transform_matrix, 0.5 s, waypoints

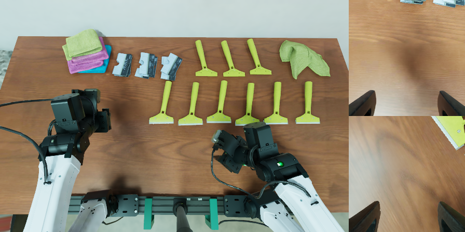R 181 -130 113, 27 46 -85, 85 -52 -2, 55. L 295 277 173, 63 1 -78, 1 -100 0, 56. Camera 64 34 794, 34 -1 -94, 0 -100 1
right matrix: 0.451 0.852 0.267 0.181 0.717 -0.524 0.461 -0.130 0.532 -0.017 -0.847 0.113; gripper: 0.055
left matrix: 0.778 0.015 0.628 0.295 0.013 -1.000 0.007 0.277 0.628 0.003 -0.779 0.173; gripper: 0.056

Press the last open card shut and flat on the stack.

right matrix: 0.256 0.947 0.196 0.171 0.735 -0.322 0.597 -0.116 0.628 -0.009 -0.778 0.123; gripper: 0.050
left matrix: 0.778 0.014 0.627 0.295 0.015 -1.000 0.005 0.277 0.627 0.005 -0.779 0.174; gripper: 0.057
